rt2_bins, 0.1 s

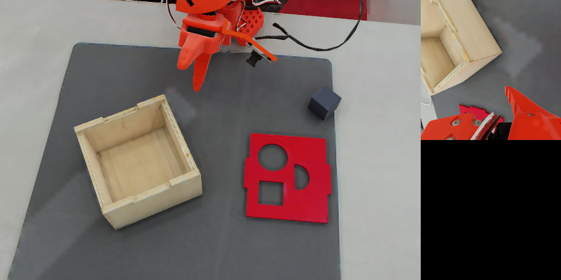R 137 -27 65, 56 -10 -82, -82 10 -57, 115. Camera 428 33 521, -43 -6 -90, -12 99 -1

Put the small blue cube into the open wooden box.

0 129 134 128 133 133 127 0
